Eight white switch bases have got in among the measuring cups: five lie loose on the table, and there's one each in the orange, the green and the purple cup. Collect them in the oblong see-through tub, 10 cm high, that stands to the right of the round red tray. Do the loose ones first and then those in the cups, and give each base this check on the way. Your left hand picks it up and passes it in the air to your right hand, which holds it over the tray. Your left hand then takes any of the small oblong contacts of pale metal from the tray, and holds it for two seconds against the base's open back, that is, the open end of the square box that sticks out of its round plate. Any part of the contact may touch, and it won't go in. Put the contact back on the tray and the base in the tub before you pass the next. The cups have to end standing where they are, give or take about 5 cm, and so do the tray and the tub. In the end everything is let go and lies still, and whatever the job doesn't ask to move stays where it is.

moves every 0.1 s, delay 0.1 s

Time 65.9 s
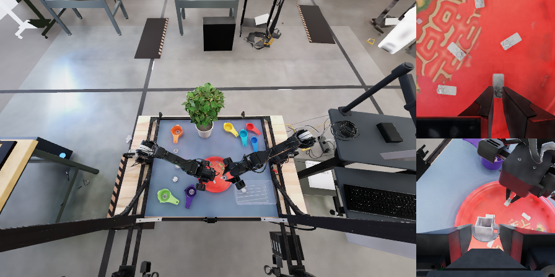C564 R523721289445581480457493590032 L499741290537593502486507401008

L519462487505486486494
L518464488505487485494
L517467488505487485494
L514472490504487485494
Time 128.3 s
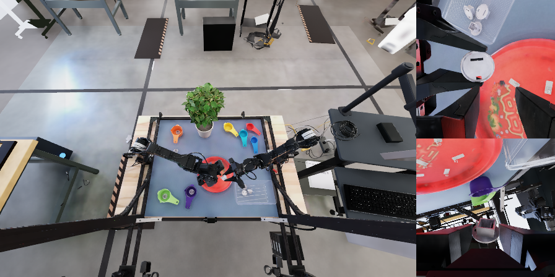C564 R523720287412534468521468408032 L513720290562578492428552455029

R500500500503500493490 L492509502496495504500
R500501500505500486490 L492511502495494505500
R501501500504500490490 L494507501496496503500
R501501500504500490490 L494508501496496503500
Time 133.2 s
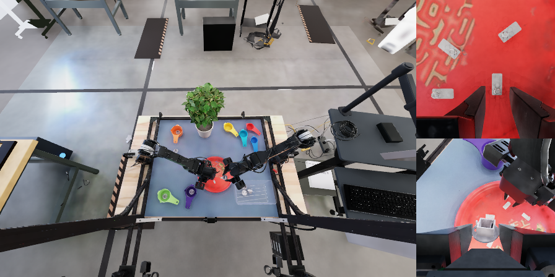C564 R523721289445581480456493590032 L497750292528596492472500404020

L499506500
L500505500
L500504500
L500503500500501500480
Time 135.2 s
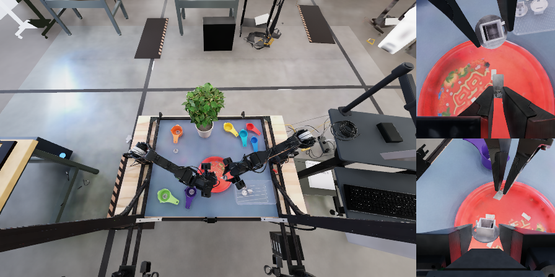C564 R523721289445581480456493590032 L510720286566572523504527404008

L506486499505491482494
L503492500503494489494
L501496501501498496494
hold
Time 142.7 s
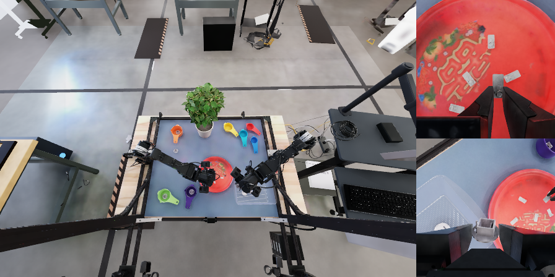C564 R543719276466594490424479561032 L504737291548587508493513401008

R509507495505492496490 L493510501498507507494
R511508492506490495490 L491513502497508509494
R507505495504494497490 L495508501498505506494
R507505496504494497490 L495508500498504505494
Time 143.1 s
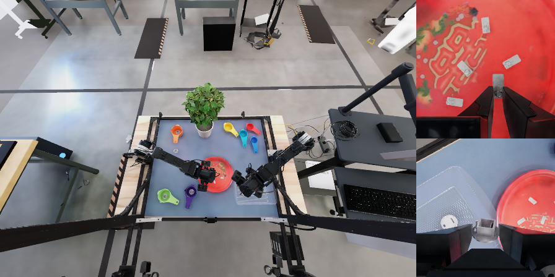C564 R546721274472596493417480552032 L501741291539592501483508402008

R509508495504492496490 L494510501498505505494
R510510494505490495490 L492513502498507507494
R506506497504494497490 L495509502499505505494
R506507496503494497490 L497508501499503503494
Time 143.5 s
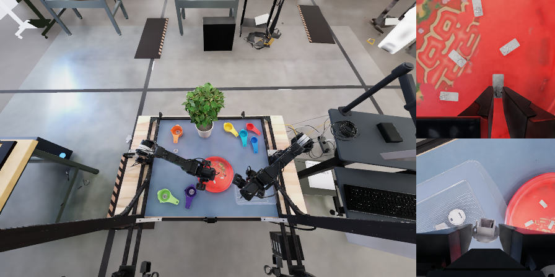C564 R549724272478597496411482542032 L498745292532595496476504403008

R508509495504492496490 L497509501499503503494
R510511494504490494490 L495512501498504503494
R508508495503492495490 L496510501498503503494
R507509496503493496490 L498507500
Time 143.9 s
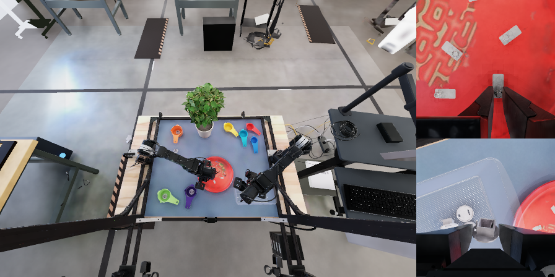C564 R553727270484599498406486531032 L497749293528596492472501404008

R509510495504491496490 L500505500
R510511495504490495490 L500506500
R506507496502494496490 L500504500
R506507496502495497490 L500503500
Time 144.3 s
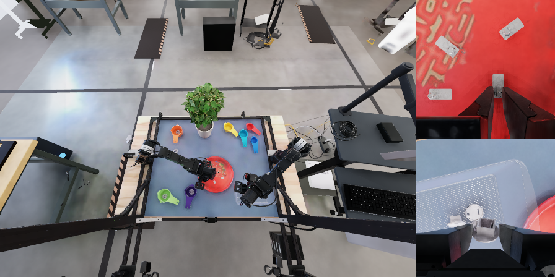C564 R556731269490599501402490520032 L497751293528596492472500404008

R507509495502494496490
R510511494503492495490 L500502500
R509511495503491496490 L499502500
R506507497502495497490
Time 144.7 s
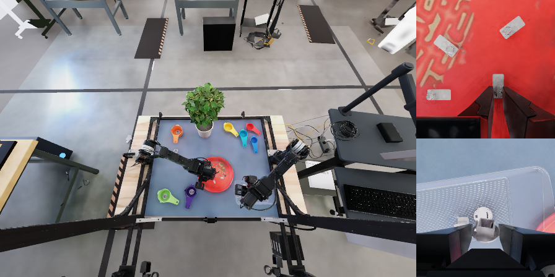C564 R559734266495600503401495511032 L497752293528596492472500404008

R506507497501496497490 L500501500500500500514
R507510496501495497490 L500500500500500500513
R508512495502493496490 L500500500500500500510
R508513495502493496490
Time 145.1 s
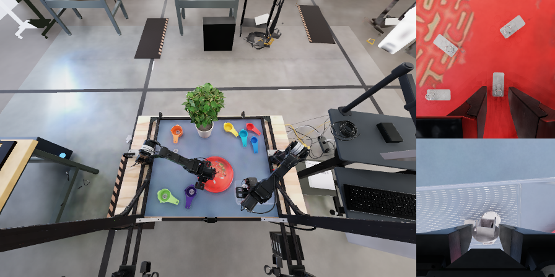C564 R561738265499600505400499504032 L497752293528596492472500404019

R506508497501496498490
R504509498501498499490 L500494499
R504512498501498499490 L500488500
R503509499 L500490500
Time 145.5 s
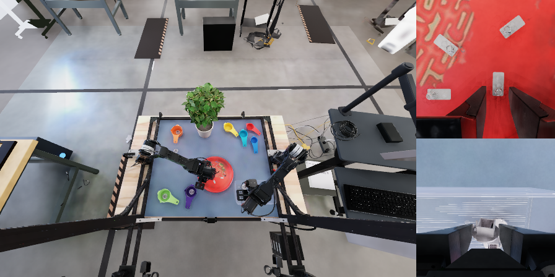C564 R563741264501600506400501499032 L496750293528596492472500404019

R501509500 L499491501
R500512500 L497489502501501500500
R500513500 L494488505501502500514
R500510500 L492491508501502500514
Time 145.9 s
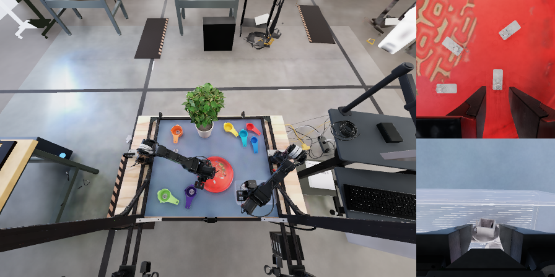C564 R563745264501600507400501498032 L495746293528596492471501404024

R501505500 L494496506501502501509
R501502501500500499514 L493498506
R500501501500500499513 L491499507501503501500
R500501500500500500511 L489499509501503501500
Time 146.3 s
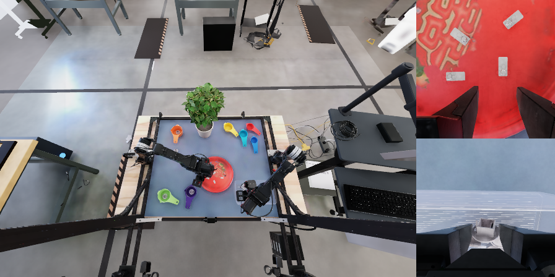C564 R563747264501600507400502498043 L492744296526596493469502405033

L489499510501503501500
L492498506
R500494501 L492499505501503501500
R500488501 L490500507502504501500
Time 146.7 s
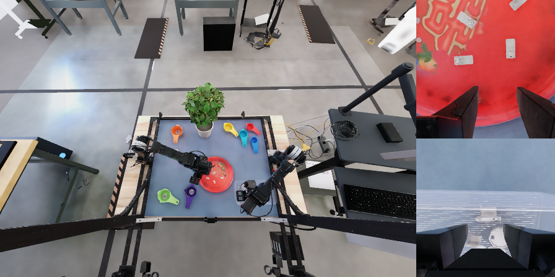C564 R563746264501600506400501498043 L489744299525597493466502406033

R499485500 L489500509502504501500
R498485500499499501500 L489500510501504501500
R499491500 L493499507
R496492501499497503500 L492499506501503501500
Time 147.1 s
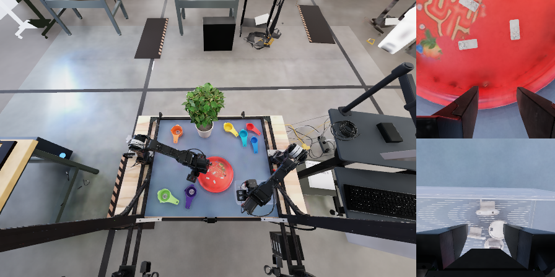C564 R563741264501600506400501497043 L485744303523597493460503408033

R494490504499495504500 L490499508502504501500
R493487505499494505500 L488500510502504501500
R493488505499493505500 L489500510502504501500
R496493503499496503500 L493500506501503501500
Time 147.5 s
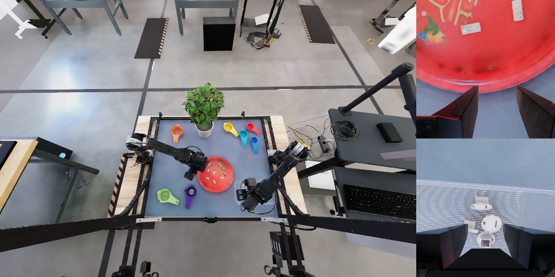C564 R561737265495600504401495490043 L481743306522597494456505410033

R494494503499495504500 L493499506501503501500
R492491504499493506500 L490500508501504501500
R491489505498492507500 L488500510502505502500
R492491505499493506500 L490500508502504502500
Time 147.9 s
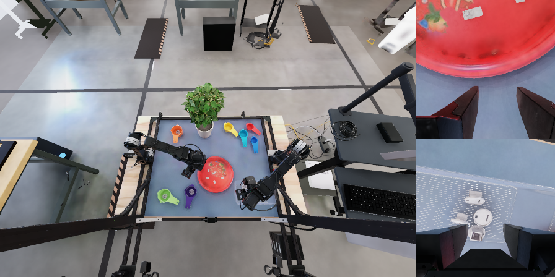C564 R558733267488599501403488481043 L477743310520598495451505413033

R492492505499493507500 L491499507501504501500
R491490505499491508500 L490499509501505501500
R490490506499490508500 L488500510502505502500
R494494503500494505500 L492500506501504501500
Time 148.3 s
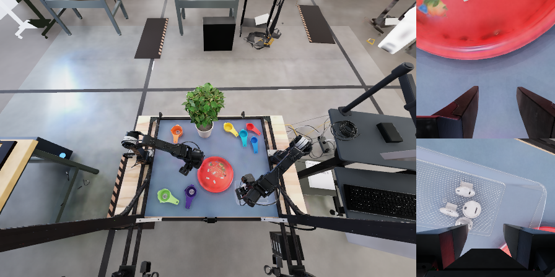C564 R555729269479598497407479470043 L473743313517598495445505417033

R494494503500494506500 L493500506501504501500
R492491504500492508500 L491500508502504501500
R492492505500492508500 L491499508502504501500
R491491505500492509508 L490499508501505501500
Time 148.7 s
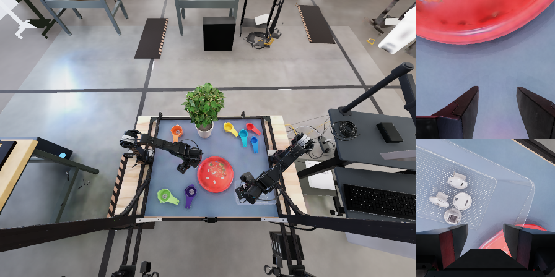C564 R552727270470595494413471460043 L470743316515599496441506420033

R491491506500491510508 L490499509501505502500
R492491504501491509505 L490500509501504502500
R492492504501491509500 L490500508501504501500
R491491505501491510500 L490500509502505501500
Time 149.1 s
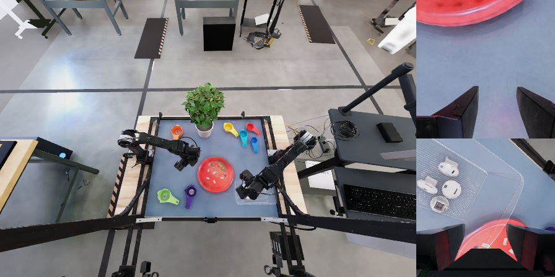C564 R549723272460591490422461451051 L466742319513599496436506423033

R492492505501491509500 L491500507502505502500
R491492505502491509500 L491499508501505502500
R489492506502491510500 L489499509501506501500
R490493506502492510500 L490500508501505501500
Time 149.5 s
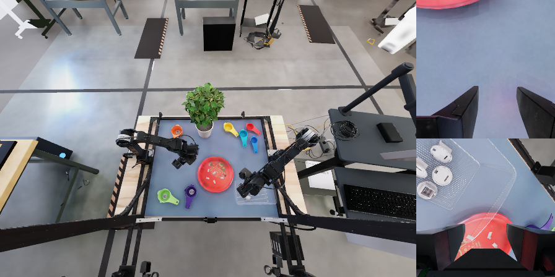C564 R545720274450586486435452441051 L462742323511599497430505428033

R490495506503492510500 L490500507501505502500
R489495506503491511500 L490499509501505502500
R490496506502493510500 L491500508501504502500
R490498507503493510500 L491500508501505501500
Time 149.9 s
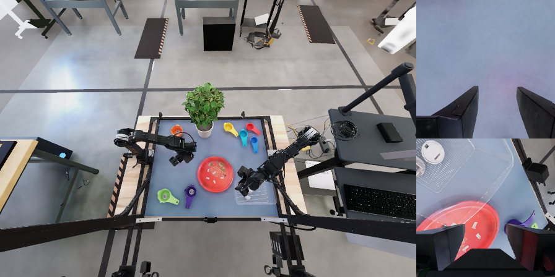C564 R541718276441579482450447432051 L458742326508600497425504434033

R488498507503492511500 L489500509502505501500
R489499507504493510500 L490499508501505501500
R489499506504493510500 L490500508501504502500
R489501507504493511500 L490499510501505502500
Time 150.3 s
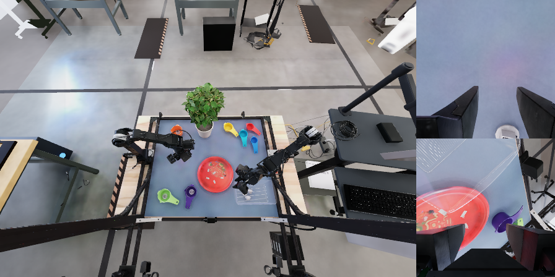C564 R537718278433571479464444426051 L454741329507600498422504438033

R490501506503494510500 L491500508501505502500
R490501506504494509500 L491500508501504501500
R488501507504494510500 L489500509501504501500
R487501508505493512500 L488499510501505502500
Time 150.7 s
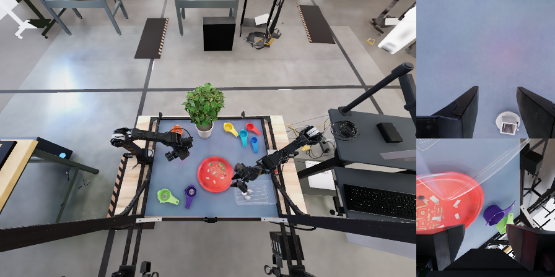C564 R532718281425562476479444420051 L450741333504600499418503443033

R492501504503496507500 L493500506501504502500
R493501504503496507500 L493500505500503501500
R491502506503496508500 L491499508500503501500
R489502508504496510500 L489499509501504501500
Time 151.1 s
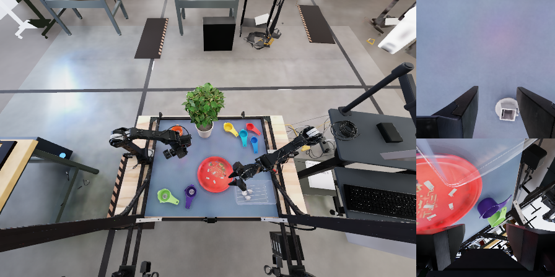C564 R529719283420554473491446417051 L447741336502600499415501447033

R492501504503497507500 L493500506501503501500
R495501503503497506500 L494500506501503501500
R496501502503497505500 L493500506500503501500
R496501503503497506500 L493500506500503501500
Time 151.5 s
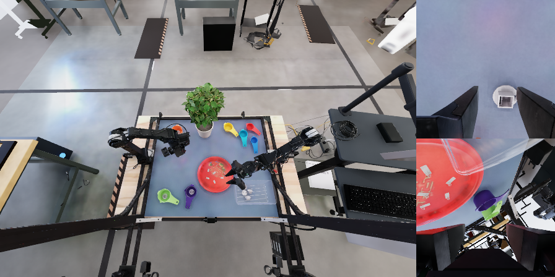C564 R526719285417548472500449414051 L444741338501600499412500452033

R497501502503498505500 L493500506
R497501502502498505500 L494499505501502501500
R497501501502498504500 L495499505501502501500
R498500502502499503500 L497500502
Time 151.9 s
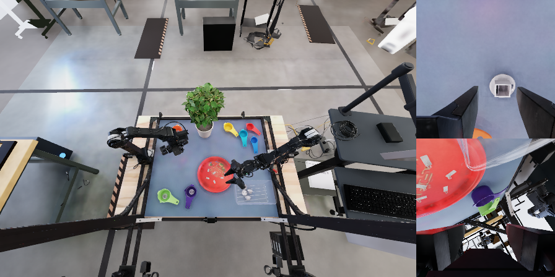C564 R525720286415543470506451413051 L441741340499600500411499454033

R499501500502499502500 L497500502500502500500
R498501501501499503500 L496500503
R498500501501499503500 L496500504500503501500
R498500502501499503500 L496500503500503501500
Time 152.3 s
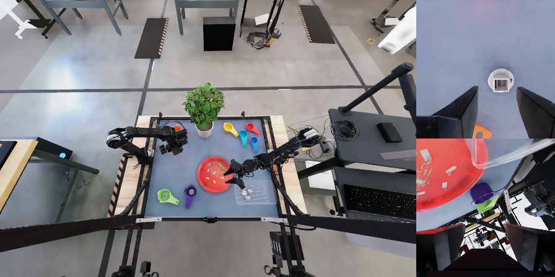C564 R524720286414540470509453412051 L440741341499600500410499456033

R499500501502499503500 L496500503500503501500
R499501501502499503500 L496500503
R499501501502499503500 L496500503501502501500
R498501501501499503500 L496500503501503501500
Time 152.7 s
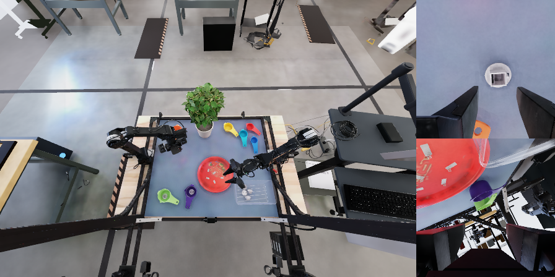C564 R524720286413538469512456411051 L438741342498600500409498459033

R498500502501499503500 L496499503500503501500
R498500501501499503500 L496500504500503501500
R498500501502499503500 L497500503
L498500502500502500500
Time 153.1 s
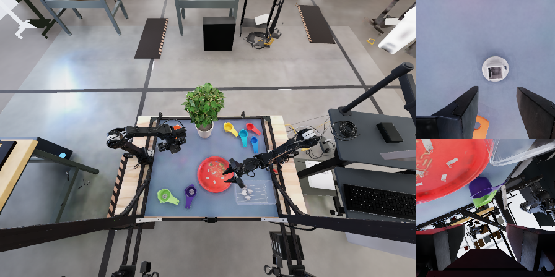C564 R523720287412534469515458411051 L437741344497600500407497463033

hold
hold
hold
hold
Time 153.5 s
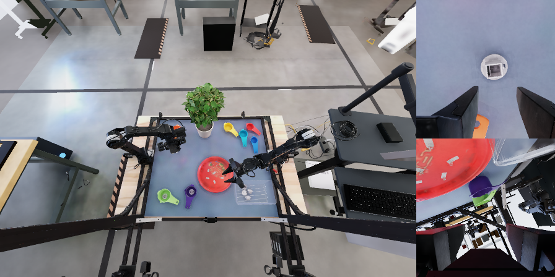C564 R523720287412534469516459410051 L437741344497600500407497464033

L501508499501496500500
L501518498501492499500
L500522498501491499500
L500520499501491498500
L500516500500495499500
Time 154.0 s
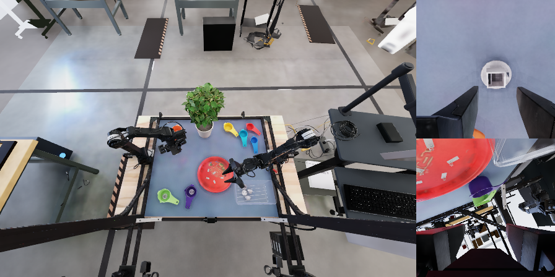C564 R523720287412534468516459410051 L437748343498600502411499454033

L500514500
L501510500
L500508500
L500507500
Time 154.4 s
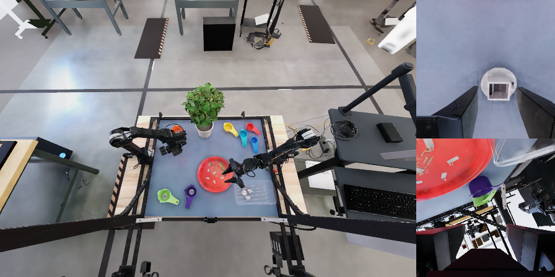C564 R523720287411534468516459410051 L437752343498600502412499453033

L499506500
L500503500500500500467
L499502500500500500468
L499501500500500500480
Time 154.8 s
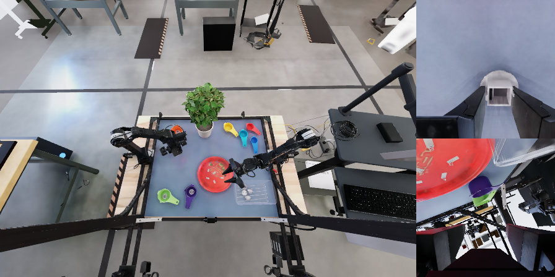C564 R523720287411534468516459410051 L437753343499600502412500453018

L500500500500500500483
L499501499500500500483
L500501500500500500483
L499492500
L500484500
